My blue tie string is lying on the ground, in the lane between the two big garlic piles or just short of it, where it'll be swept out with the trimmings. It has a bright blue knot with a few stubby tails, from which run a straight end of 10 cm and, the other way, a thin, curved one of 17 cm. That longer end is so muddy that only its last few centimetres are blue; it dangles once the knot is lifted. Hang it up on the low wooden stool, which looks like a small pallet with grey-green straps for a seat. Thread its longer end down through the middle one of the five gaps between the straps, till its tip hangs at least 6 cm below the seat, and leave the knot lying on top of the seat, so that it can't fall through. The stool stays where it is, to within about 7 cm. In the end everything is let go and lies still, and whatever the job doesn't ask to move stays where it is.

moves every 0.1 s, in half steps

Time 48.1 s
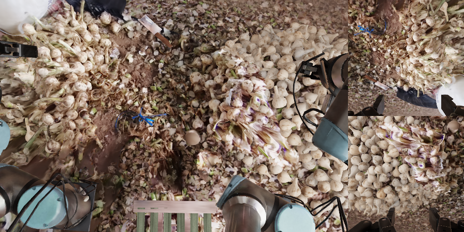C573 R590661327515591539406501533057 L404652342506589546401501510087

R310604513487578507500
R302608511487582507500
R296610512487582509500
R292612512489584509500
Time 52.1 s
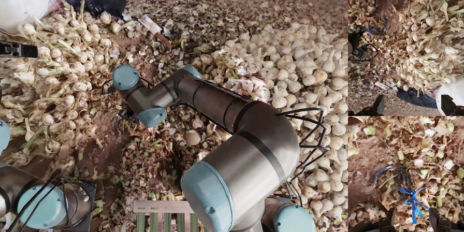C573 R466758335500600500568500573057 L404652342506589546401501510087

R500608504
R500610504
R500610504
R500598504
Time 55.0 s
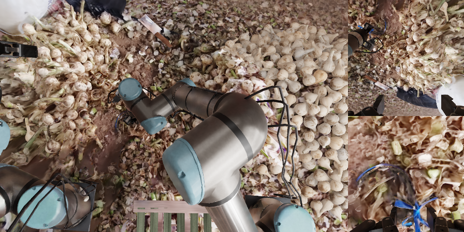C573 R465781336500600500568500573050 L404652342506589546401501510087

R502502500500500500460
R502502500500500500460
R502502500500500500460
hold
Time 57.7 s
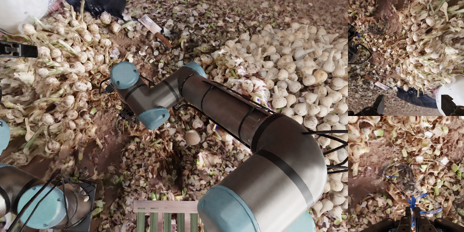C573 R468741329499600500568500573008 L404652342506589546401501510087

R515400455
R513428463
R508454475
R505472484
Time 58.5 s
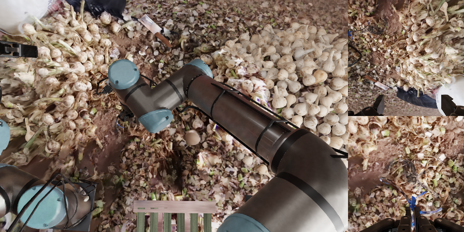C573 R469729324499600500568500573008 L404652342506589546401501510087

hold
hold
hold
hold
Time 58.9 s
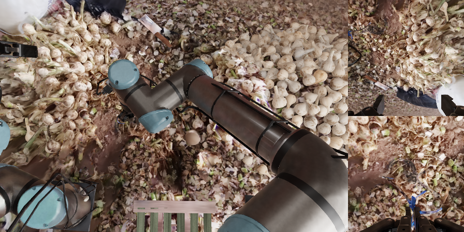C573 R469729324500600500568500573008 L404652342506589546401501510087

hold
hold
hold
hold
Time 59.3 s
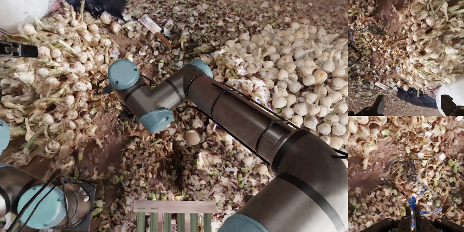C573 R469729324500600500568500573008 L404652342506589546401501510087

hold
hold
hold
hold
hold
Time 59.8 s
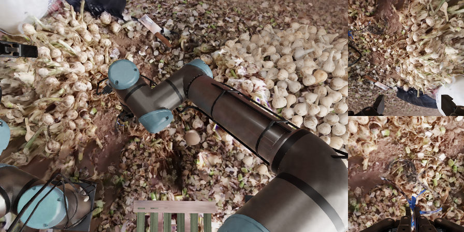C573 R469729324500600500568500573008 L404652342506589546401501510087

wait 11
R503496492500496500492
R507492483500490498492
R517478459500478498492
R527466436500468500492
R541450405500452500492
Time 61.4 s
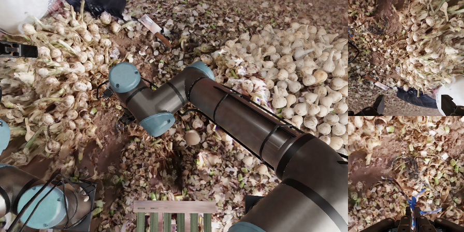C573 R471727320500600500562500578008 L404652342506589546401501510087

R553440380500440500492
R561436357500430500492
R568434340500422500492
R573438330500420500492
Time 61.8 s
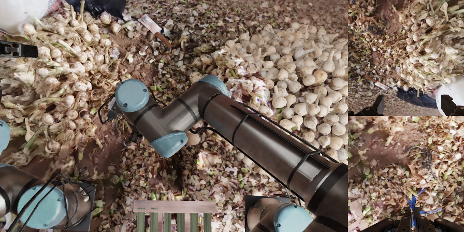C573 R477721306500600500542500591008 L404652342506589546401501510087

R575444326500418500492
R578452321500416500492
R578458319500416500492
R578468319500416500492
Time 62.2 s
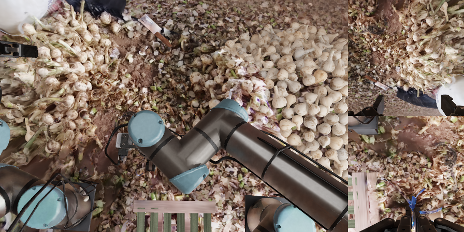C573 R487713283500600500504500600008 L404652342506589546401501510087

R578474319500416500492
R575482330500422500492
R572490338500426500492
R565496357500434500492
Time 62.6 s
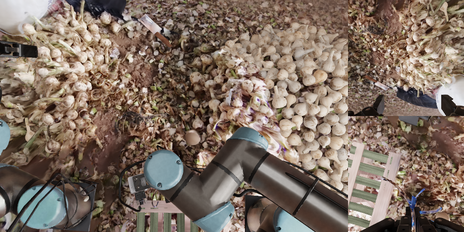C573 R496711262500600500471500596008 L404652342506589546401501510087

R558500373500442498492
R548500394500456498492
R539502411500470498492
R531502433500482500492
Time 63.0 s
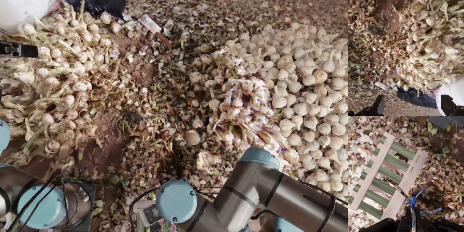C573 R501711250500600500454500589008 L404652342506589546401501510087

R522502452500490500492
R516502469
R509500481
R505500490
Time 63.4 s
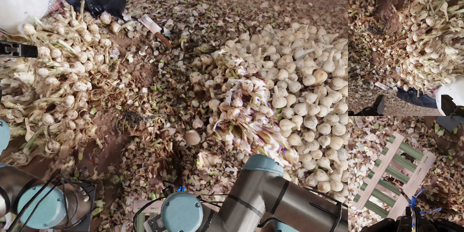C573 R504711244500600500450500587008 L404652342506589546401501510087

R504500494
R502500496
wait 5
R500504502
R500508502
R500516500
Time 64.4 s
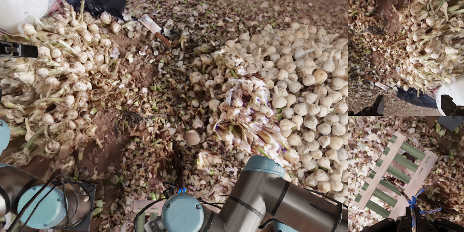C573 R504711243500600500450500587007 L404652342506589546401501510087

R500524502
R500538500
R500550500
R498560500
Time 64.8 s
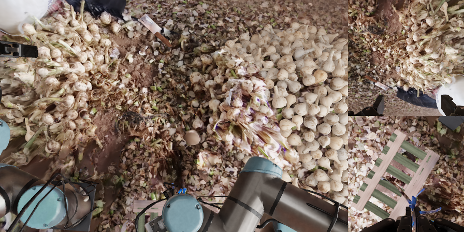C573 R504715243500600500450500587007 L404652342506589546401501510087

R498568500
R498574498504500500492
R500578496510500499492
R501578492520500500492
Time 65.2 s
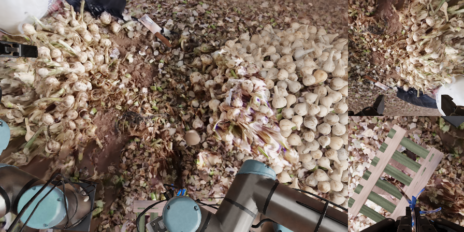C573 R504723243500600501450499587007 L404652342506589546401501510087

R501578490528500500492
R503576484534500499492
R502574478538500501492
R502570472540500501492
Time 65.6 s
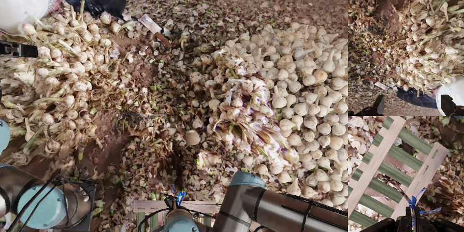C573 R504733241501599514450488586007 L404652342506589546401501510087

R502568468542500501493
R504562468540500501492
R504558468540500501493
R502550470534500501493
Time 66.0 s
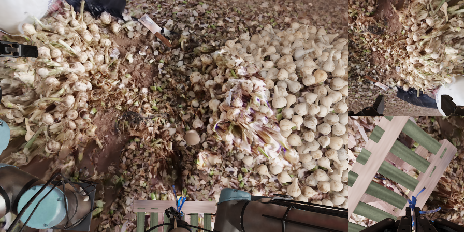C573 R505740237501596529450475583007 L404652342506589546401501510087

R502544474530500500493
R500534480522500500493
R499524486516500501493
R499516492510500501493
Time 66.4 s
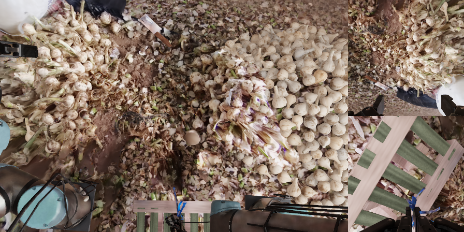C573 R505746234501592540450466579007 L404652342506589546401501510087

R498508496506500500493
R498504498
hold
hold
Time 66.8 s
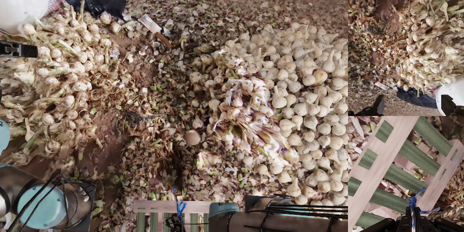C573 R505747233501591542450464579007 L404652342506589546401501510087

hold
hold
hold
hold
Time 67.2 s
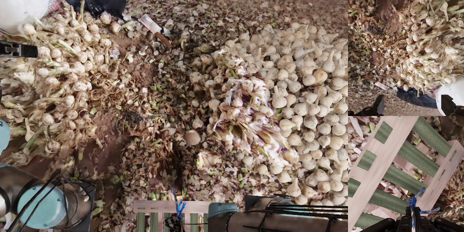C573 R505747234501591542450464579007 L404652342506589546401501510087

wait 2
R502506500
R502512500
R502514500
R504518500
R504514500500500502531
R504510500500500502531
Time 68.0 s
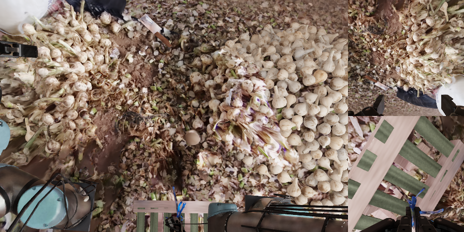C573 R505748234501591542450464579007 L404652342506589546401501510087

R502506500500500500531
R502504500500500500531
R502502500500500500523
R500502500500500500509
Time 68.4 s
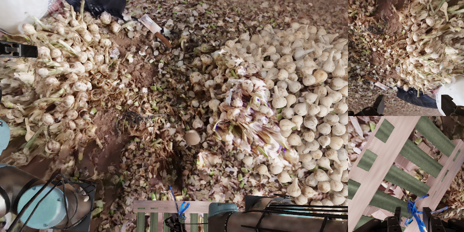C573 R505749234501591542450464579038 L404652342506589546401501510087

hold
hold
hold
hold
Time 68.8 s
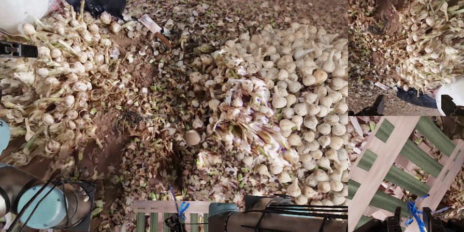C573 R505749234501591542450464579038 L404652342506589546401501510087

hold
hold
hold
R500488500
R500478498
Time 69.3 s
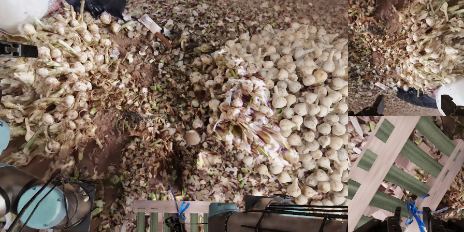C573 R505749234501591542450464579038 L404652342506589546401501510087

R504448498
R504422498
R512392501
R520370504
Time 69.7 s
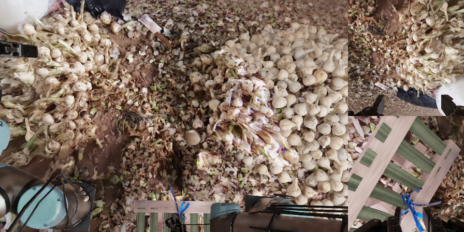C573 R506741233501591542450464579038 L404652342506589546401501510087

R531366508
R537368513
R535392513
R529416512
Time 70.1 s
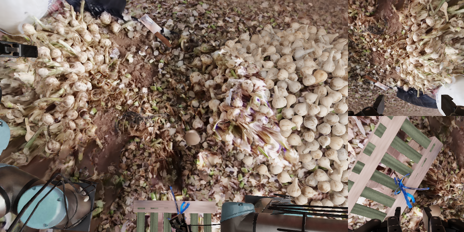C573 R510725235501591542450464579038 L404652342506589546401501510087

R521446508
R512468505
R506482502
R502490500
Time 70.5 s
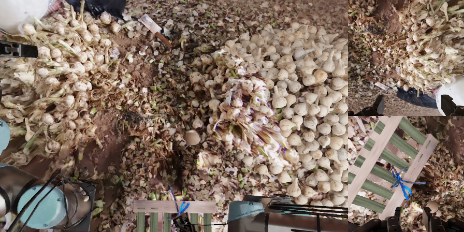C573 R512721235501591542450464579038 L404652342506589546401501510087

R500494500
hold
hold
hold
